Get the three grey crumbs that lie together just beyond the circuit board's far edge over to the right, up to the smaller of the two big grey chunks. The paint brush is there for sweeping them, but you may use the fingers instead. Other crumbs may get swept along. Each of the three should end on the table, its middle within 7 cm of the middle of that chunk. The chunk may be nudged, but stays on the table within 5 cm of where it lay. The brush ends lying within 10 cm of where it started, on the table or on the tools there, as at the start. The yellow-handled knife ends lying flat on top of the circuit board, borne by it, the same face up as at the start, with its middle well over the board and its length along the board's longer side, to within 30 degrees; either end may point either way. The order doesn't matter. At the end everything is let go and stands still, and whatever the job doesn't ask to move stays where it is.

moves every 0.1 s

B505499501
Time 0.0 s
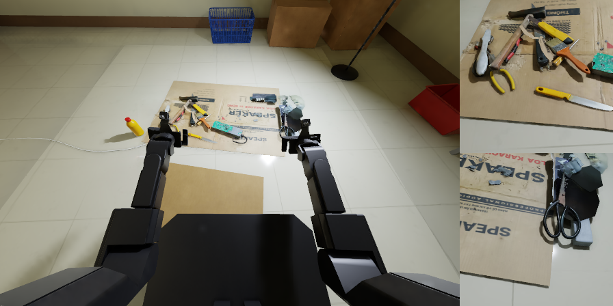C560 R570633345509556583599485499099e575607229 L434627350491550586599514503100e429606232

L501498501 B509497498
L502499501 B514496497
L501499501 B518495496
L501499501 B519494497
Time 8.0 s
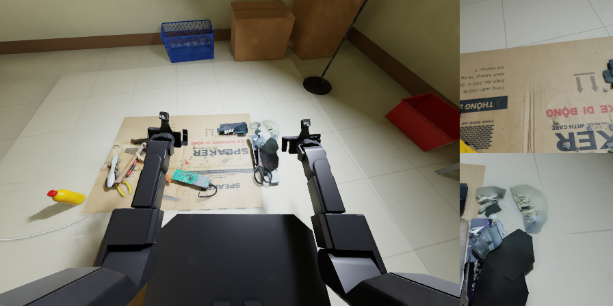C560 R573632347510556582599485498099e576606230 L437626354492550586599514502100e430605235

B520493496
B520493496
B520493496
B520493495
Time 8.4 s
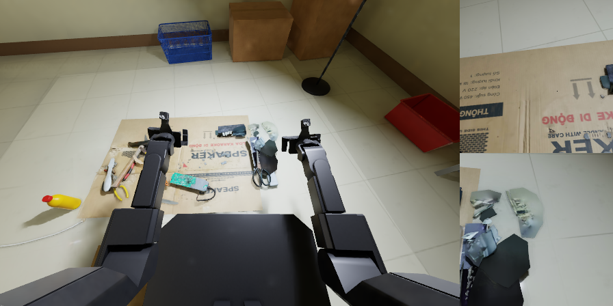C560 R573631351508556583599485500099e579604234 L437624355490550586599514504100e433604237

B520493495
B519493496
B519494496
B519494496
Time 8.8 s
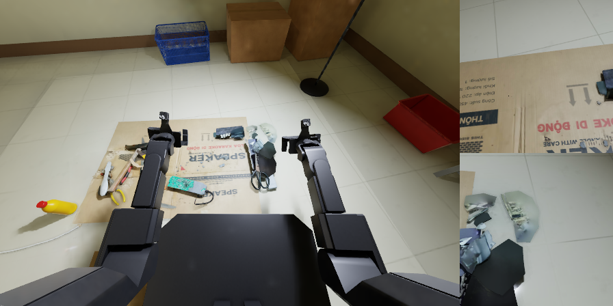C560 R573631349509556583599485499099e578605232 L437625354491550586599514503100e432605236

B519494496
B520494496
B520493496
B520493496
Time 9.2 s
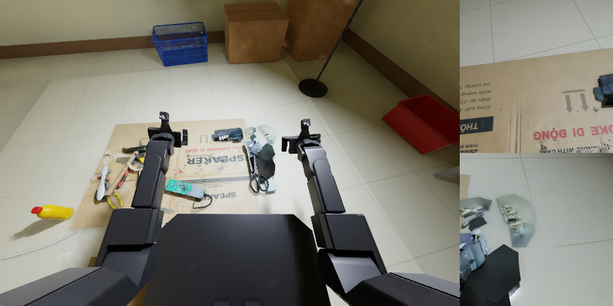C560 R572633347508556583599485500099e578607230 L437626351490550586599514504100e432606232

B520493495
B520493495
B520493496
B515495497
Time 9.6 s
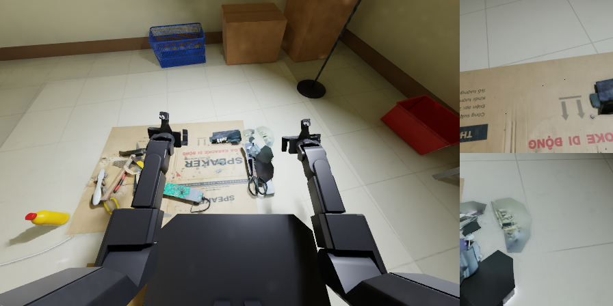C560 R574634350508556583599485500099e580607233 L439627353490550586599514504100e434607235

B510496498
B505498499
hold
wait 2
L503512499495498498500
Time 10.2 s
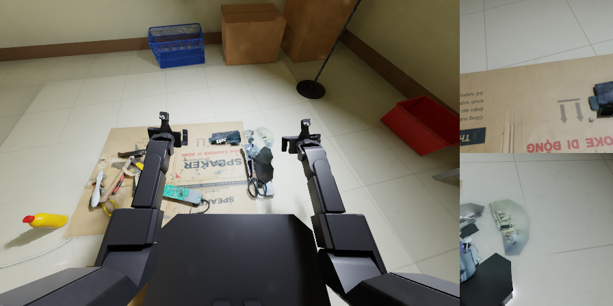C560 R574634349508556583599485500099e580608232 L438628352489551585599514504100e434607234

L505524498489496496500
L509533498486494494500
L516533502486493492500
L518521503491496493500
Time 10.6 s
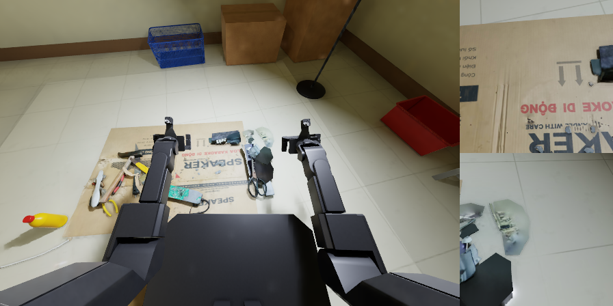C560 R574634349508556583599485500099e580608232 L438640350486566574599510509100e437608237

L515522502491496494500
L512529500488494493500
L514522503491496493500
L516523502490496493500
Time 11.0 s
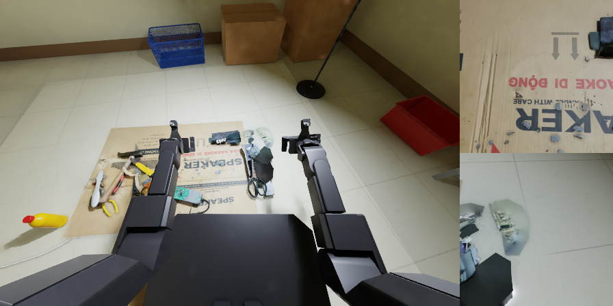C560 R574634349508556583599485500099e580608232 L441651349487578561599506514100e441608242

L513529500487494493500
L514523502491495494500
L517524502490495494500
L516531499487494492500
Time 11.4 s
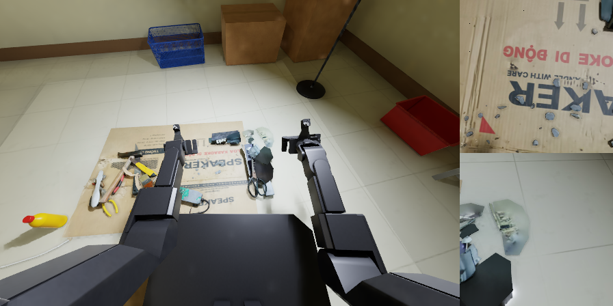C560 R574634349508556583599485500099e580608232 L442662347487587547598502522100e444607248

L516523502490496493500
L516523501490496494500
L517530498487494493500
L518524500489496494500
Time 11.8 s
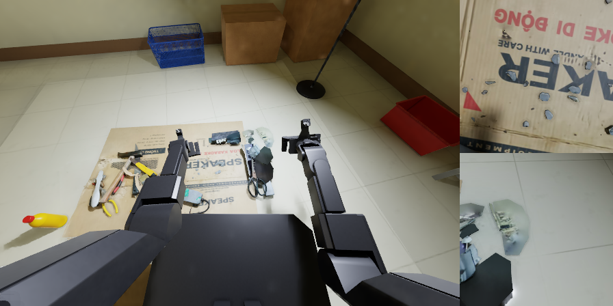C560 R574634349508556583599485500099e580608232 L443672347490594532596500529100e446604257

L519525500489496493500e505487530
L519532498486494492500
L514524498488498496500
L513520498489498495500
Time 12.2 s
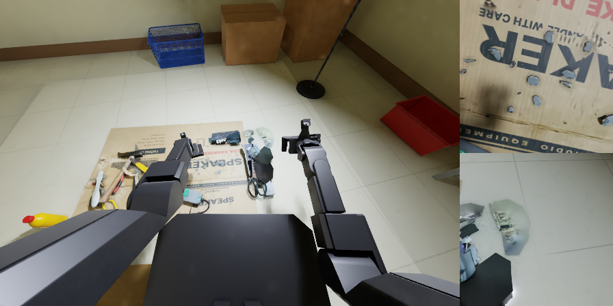C560 R574634349508556583599485500099e580608232 L447682347495598518594498535100e446597270

L513525496489495495500
L511520494488496496500
R499499503 L508516502497499497500e498481534
R499507502 L508518501498499497500e498485529
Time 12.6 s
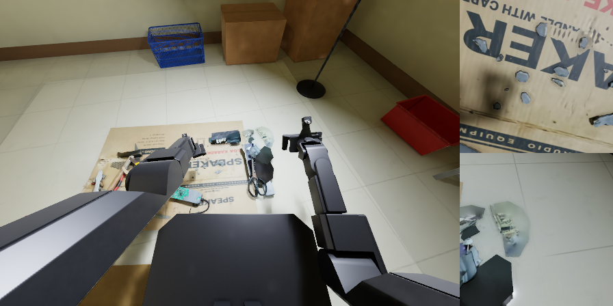C560 R573631349508555583599485500099e580608232 L450686347500600510592497539100e446590281

R500509499 L503513491493500499500
R501504500 L499509496496498499500
L498508496496498499500e499511499
L496505504499498499500e499514497
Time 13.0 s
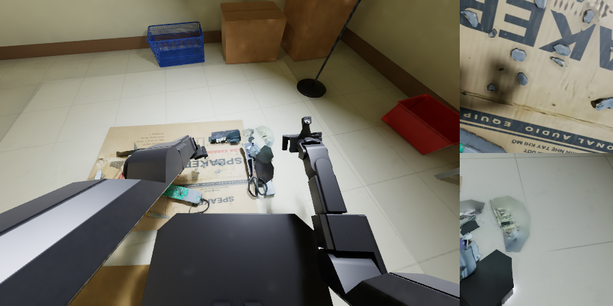C560 R572632351510557582599485498099e576609235 L452687350502600503593497538100e444587292

R499499502 L495506509
L497509501499498500500
R500498502 L496509501
R500497502 L498507503498499499500
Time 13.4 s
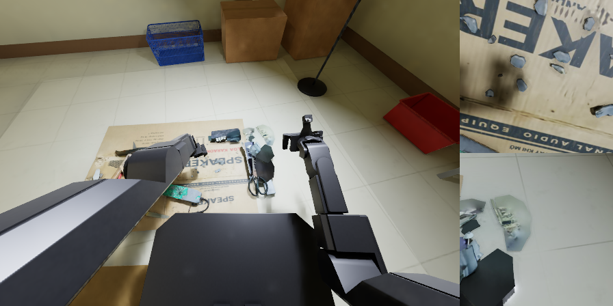C560 R575630344509557581599486499099e581609228 L455686342502600501592498540100e448587284

R501497503 L498508502
R501497503 L498507503499498499500
R502498503 L497507505
R502496503 L497504506499498500500
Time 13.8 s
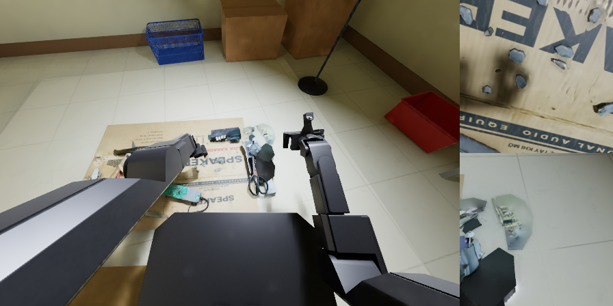C561 R573626347508558581599486501099e581608231 L454684343503600498591498542100e447585286

R503495504 L497506505
R503495504 L499504506499499499500
R503496504 L499507504
R503498502 L498505505499498499500
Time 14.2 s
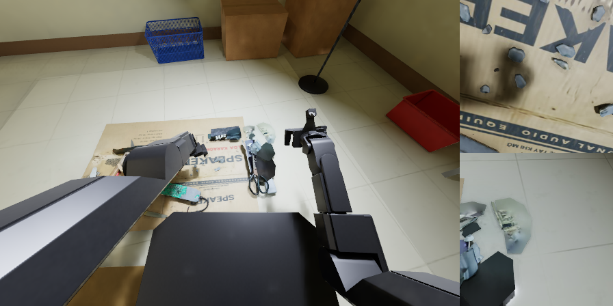C560 R575620346508556582599486500099e582606231 L455681342504600495591498542100e448582287

L498507504
L498504505498498499500
L498506505
L498504507499498499500
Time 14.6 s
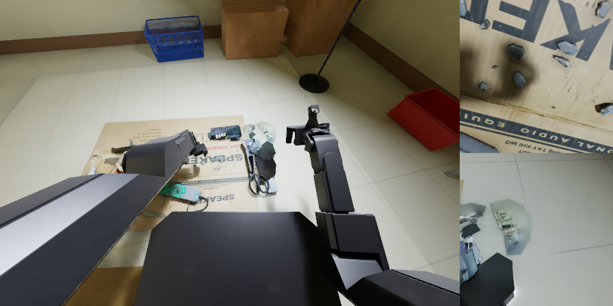C560 R575616346508556583599486500099e582606231 L455679341505600492590499544100e447581286

R500503500 L498508505
R500504500 L498506504499498499500
R500504500 L498507503
R500503500 L497507505
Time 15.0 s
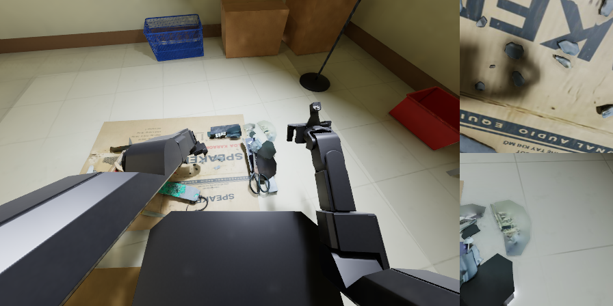C559 R573614350508556583599486500099e580606235 L454678345506599490590499544100e446580292

R500502499 L498504505499498499500
L498505505
L497503506499498499500
L497508503
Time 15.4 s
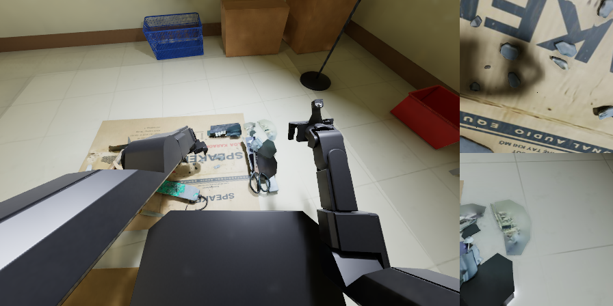C559 R571611350508556583599486499099e578606235 L452677346507599487589499545100e443580293

R500502500 L497506502499498499500
L496508501
R500503499 L495507503
L495504503498498500500
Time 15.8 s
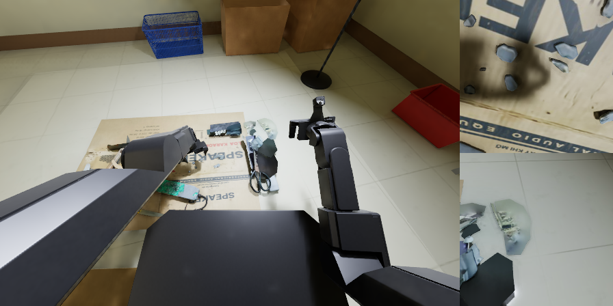C560 R574610347508556582599486500099e582607234 L456677342509599485588499547100e447580290

L495505503
L496503505499499499500
L496506503
R500502500 L494507502
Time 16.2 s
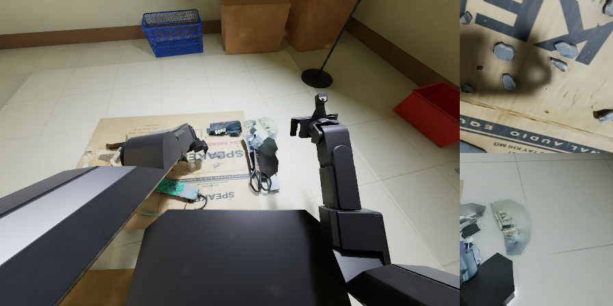C560 R573609353508556583599486500099e581609241 L455677348510598483588499547100e446581297

L494505502
L494502502499498500500
L494503502
L494503504499498500500
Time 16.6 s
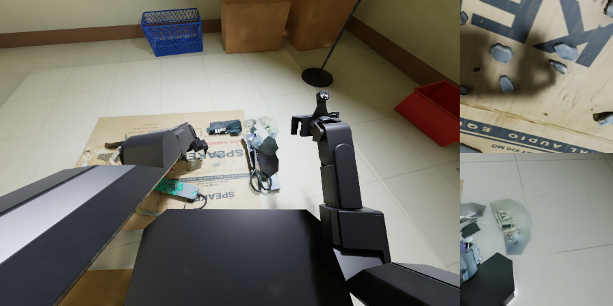C560 R576604348508556583599486500099e584607236 L459674343510598481588500547100e448578292

L494505502
L494506501
R500502499 L495505500499498500500
L495505500
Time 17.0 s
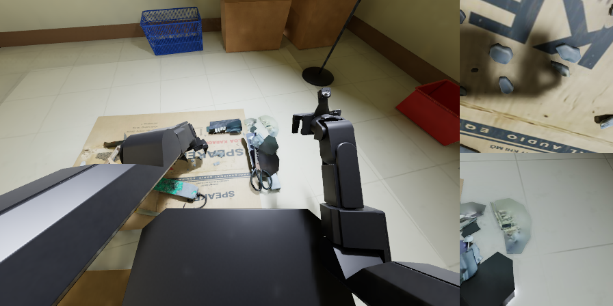C560 R574598351508556582599486500099e583602240 L457669345511597480587500549100e447573296

L495505502499498499500
L495505502
L494505503499498500500
L493504502
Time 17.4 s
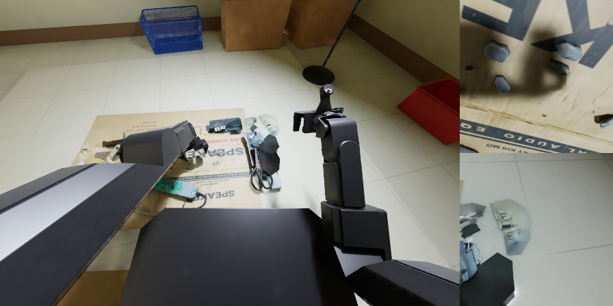C560 R571599349508556583599486500099e580605239 L454671343513597478587500550100e443576294

L493503504
L493501504
L493502503
L494501502
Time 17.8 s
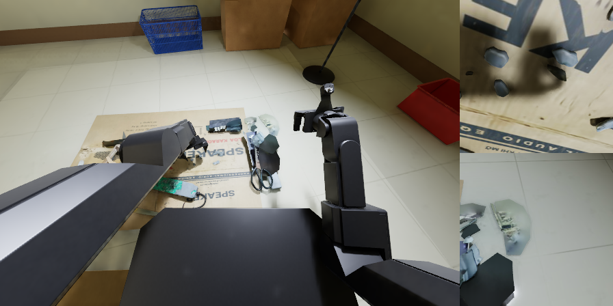C560 R571598349508556583599486500099e580605239 L454670344513597479586499550100e443576294

L495502501
L497503500
L499503499
L499503499
L499504499
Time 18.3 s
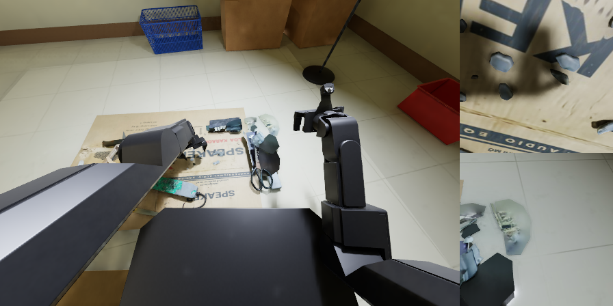C560 R571598349508556583599486500099e580605239 L453670345513597480586499551100e443576294

L499503499
L500503499
L500502500
L500502500
L500502500
L500502500
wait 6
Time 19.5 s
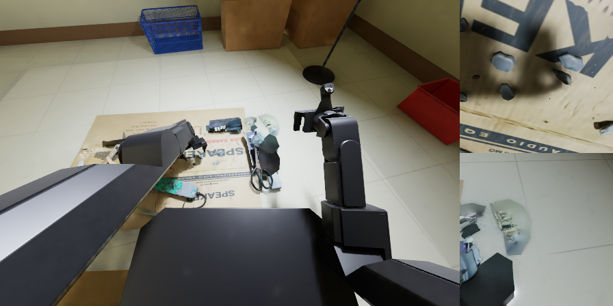C560 R571598349508556583599486500099e580605239 L453671344513597479586500551100e443577293

L500502499501500501460
L499503499502500501460
L498505495504500502460
L497506494507500504476
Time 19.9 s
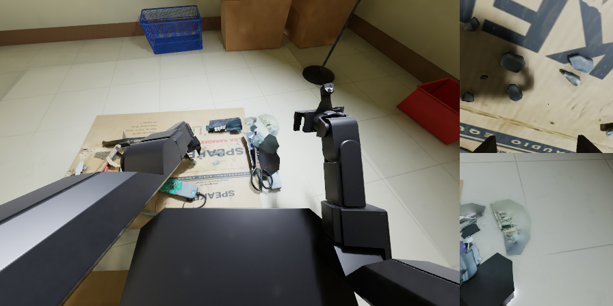C560 R571598349508556583599486500099e580605239 L449672342511598481585500553045e443583287

R500502500 L499511495514501507491
R500502499 L506507499514503507500
L514503506514504506500e514516475
L521504504511504503500
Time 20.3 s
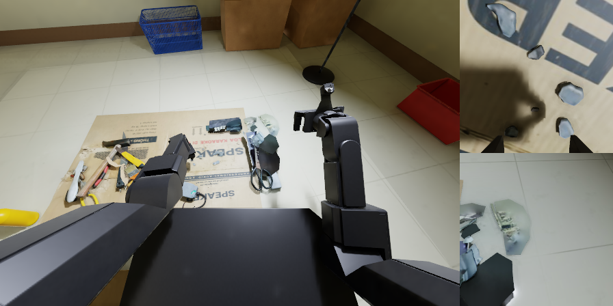C560 R571598349508556583599486500099e580605239 L441677339499600497584502554040e443595272

L526502502507504500500
L526506498504503499500
L526507501504503499500
L527506501503503499500
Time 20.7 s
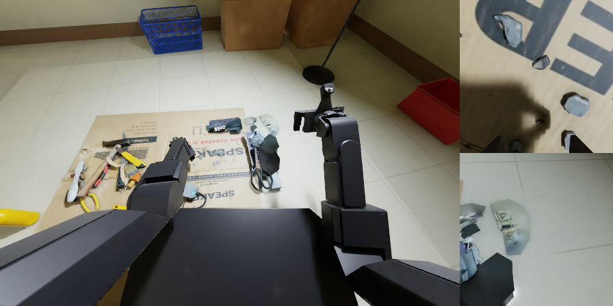C560 R571598349508556583599486500099e580605239 L440679340495600504584502553040e443597269

L528508499501503498500
L529510497499503497500
L529509496498502496500
L528506499499502496500
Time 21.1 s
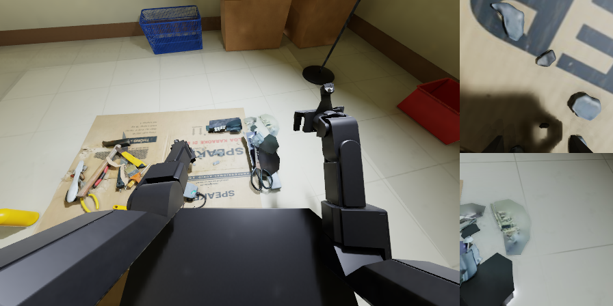C560 R571598349508556583599486500099e580605239 L441683337494600504585503553040e443597269

L527505502500503497500
L527503502499503497500e509492510
L527499504499502497500e509493510
L520496508501503499500
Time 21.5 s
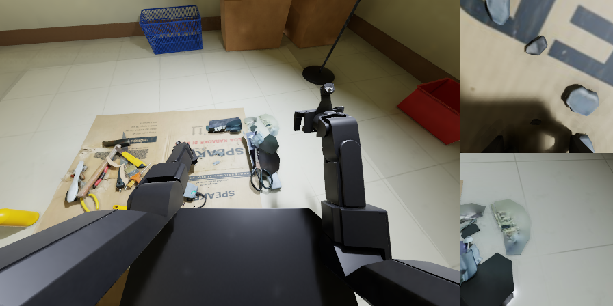C560 R571598349508556583599486500099e580605239 L443685336496600503585502553040e443597269

L519496508501502498500
L518496507
L518496507
L517496506
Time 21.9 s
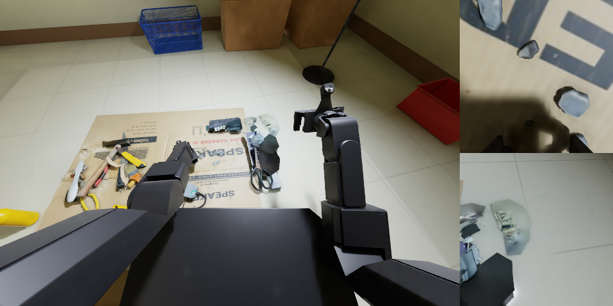C560 R571598349508556583599486500099e580605239 L444684338496600504585501553040e444597270

L516498503
L510500501
L504500500
hold
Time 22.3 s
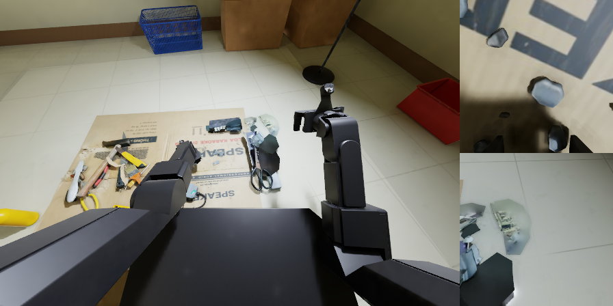C560 R571598349508556583599486500099e580605239 L447684338498600504586500552040e445596271

hold
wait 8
L501500501500500500495
L501501502500500500495
L501502500500500500494
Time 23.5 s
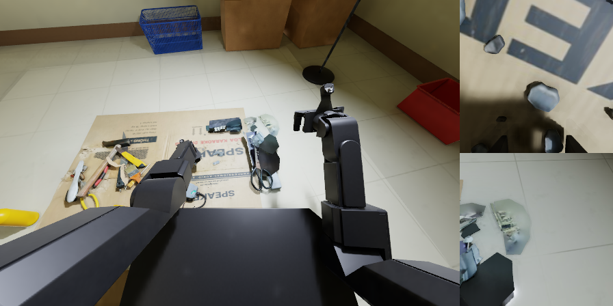C560 R571598349508556583599486500099e580605239 L447684339497600504586500552034e445596272

L501503498499500500494
L501504496499500500494
L501503497499500500494
L500503496499500500494
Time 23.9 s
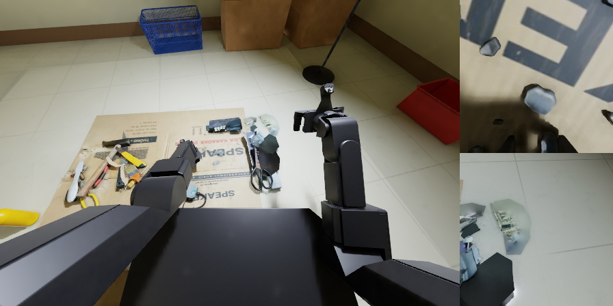C560 R571598349508556583599486500099e580605239 L447684339497600504586500551025e445595273

L500502496499500500494
L499502496499500500494
L499502496499500500494
L499502496499500500494
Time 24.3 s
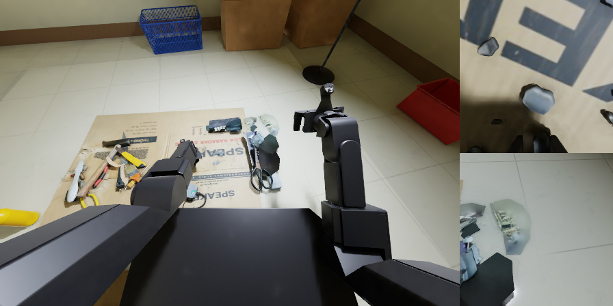C560 R571598349508556583599486500099e580605239 L448684339497600504586500551015e445595273

L499502496499500500494
L499502497499500500495
L499502497499500500495
L498502496499499500495
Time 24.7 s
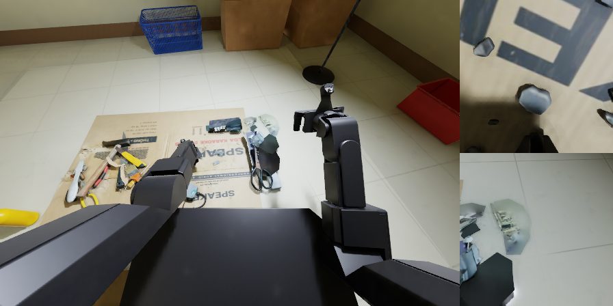C560 R571598349508556583599486500099e580605239 L448684340497600504586500551004e445595273

L498501497500499500495
hold
hold
hold
L500495501500500500540
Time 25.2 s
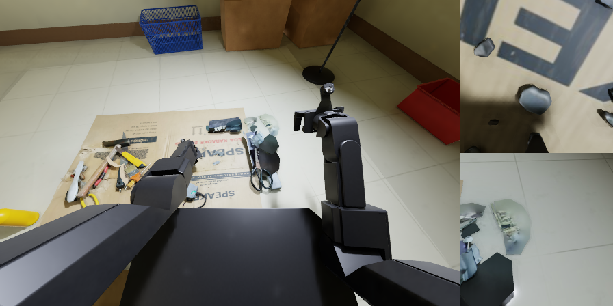C560 R571598349508556583599486500099e580605239 L448684340498600504586500551005e445595273

L502491501500500500540
L501492502501500500529
L501493504502501501509
L502497504
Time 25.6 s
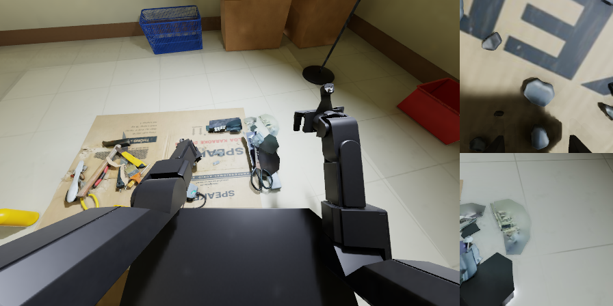C560 R571598349508556583599486500099e580605239 L448683339498600504585500552039e445596271

L502500504
L503501502
L503500501
L503498502
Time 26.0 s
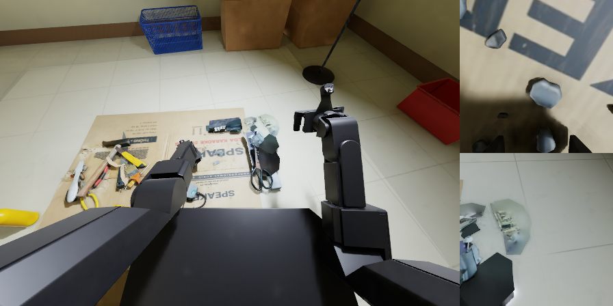C560 R571598349508556583599486500099e580605239 L447684338497600503585501552039e446596271

L503497503
L503497503
L503496504
L503497503
L503497503
L503497503
L502498502
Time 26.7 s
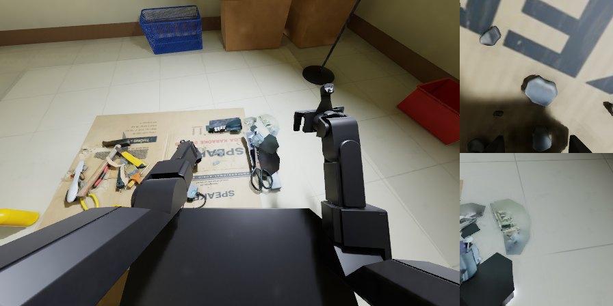C560 R571598349508556583599486500099e580605239 L448684338497600503586501552039e446596271

L500498502
L500498502
L500498502
L500498502
L500498501
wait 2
L499501501500500500495
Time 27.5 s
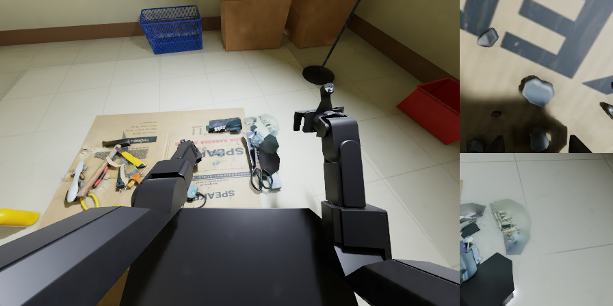C560 R571598349508556583599486500099e580605239 L448684339497600504586501551039e446596272

L499502501500500500495
L500503499499500500494
L499504496499499499494
L500505494499499499494
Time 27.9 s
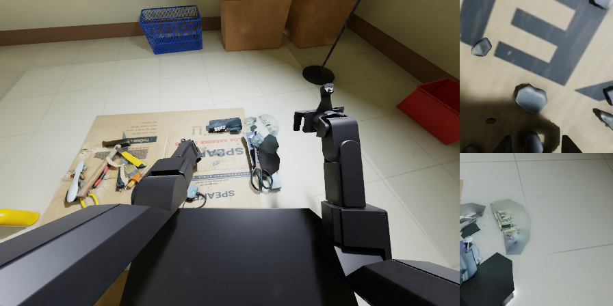C560 R571598349508556583599486500099e580605239 L448684340497600505586500551029e446595273

L499504495499499500494
L499504494498499499494
L500504495498500499494
L499502497499499500494
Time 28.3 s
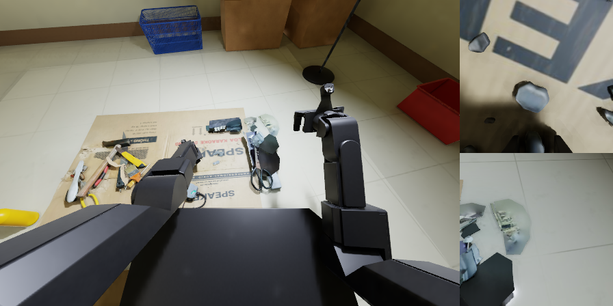C560 R571598349508556583599486500099e580605239 L449685339497600504586501551021e446595273

L498500498499499500494
L499500499500500500494
L498500500500500500494
L498500499500500500495
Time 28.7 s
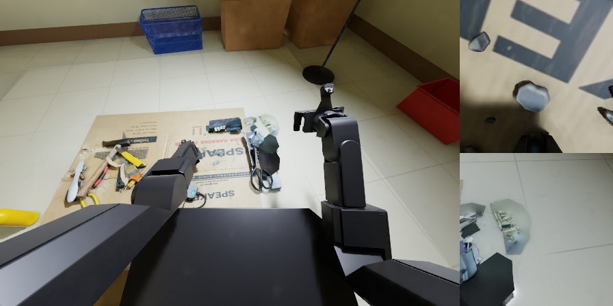C560 R571598349508556583599486500099e580605239 L449685339497600504586501551011e446595273

L498500499500500500495
L498500499500500500495
L498500499500500500495
L498500499500500500495
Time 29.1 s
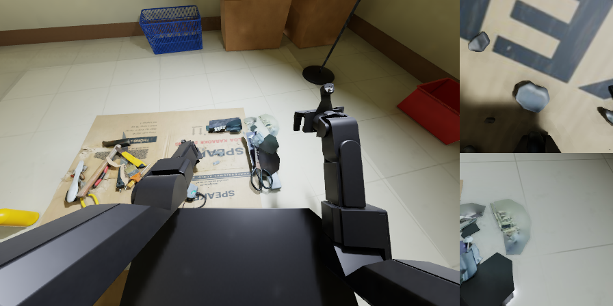C560 R571598349508556583599486500099e580605239 L449685339497600504586501551010e446595273

L498500499500499500507
L498500499
L498498499
L498495499
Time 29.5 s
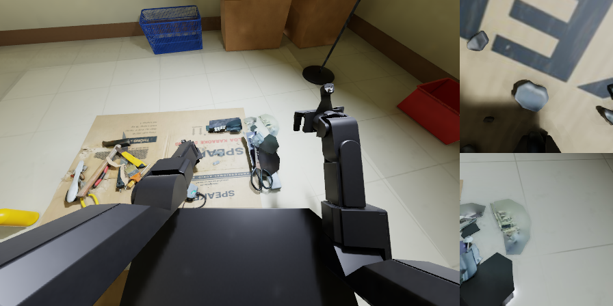C560 R571598349508556583599486500099e580605239 L449684339498600504586500551010e446595273

L507491504502504501500
L517490505503507502500
L531493503503511502500
L542494504503513501500
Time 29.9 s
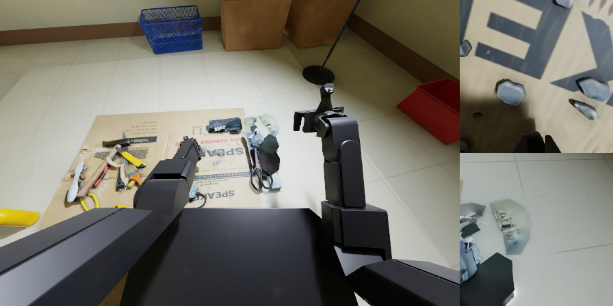C560 R571598349508556583599486500099e580605239 L453681342496600507590501544010e448596271

L542494505503511500500
L529495503502508500500
L522499500501507501500
L520502500501507501500
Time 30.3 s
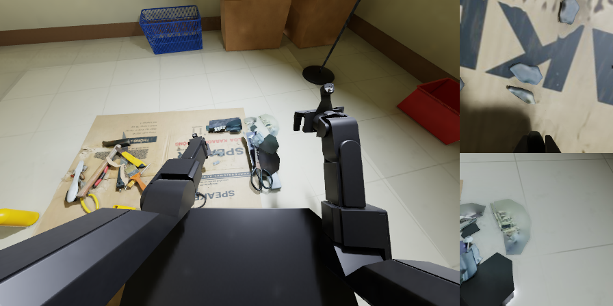C560 R571598349508556583599486500099e580605239 L461679344496599511594500535010e451596272

L523503499501506500500
L521502498500505500500
L516501498500504501500
L511504498499503501500e501495507
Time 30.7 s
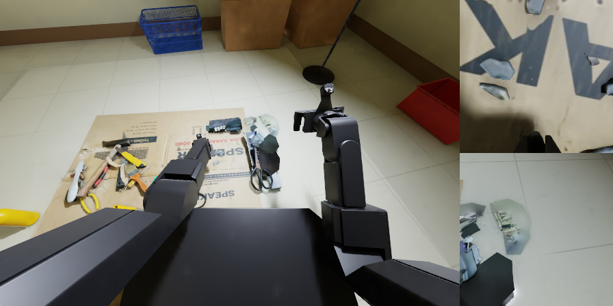C560 R571598349508556583599486500099e580605239 L466680344497599512595499532010e453596272

L510507497e500493509
L503506498499503502500
L501503502
L501503503
